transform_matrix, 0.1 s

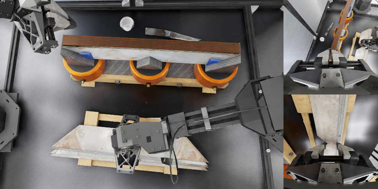R -82 21 38, -4 2 -100, -99 10 4, 44. L 197 149 264, 24 -61 -75, -96 -27 -8, 0. Camera -129 -23 805, 26 1 -97, -1 -100 -1
right matrix: -0.106 -0.994 -0.039 -0.082 -0.994 0.105 0.016 0.021 -0.012 0.041 -0.999 0.038; gripper: 0.044
left matrix: 0.155 -0.959 0.235 0.197 -0.743 -0.270 -0.612 0.149 0.651 -0.080 -0.755 0.264; gripper: 0.000

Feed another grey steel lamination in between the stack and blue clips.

right matrix: -0.102 -0.995 0.009 -0.081 -0.995 0.103 0.008 0.020 -0.009 -0.008 -1.000 0.051; gripper: 0.030
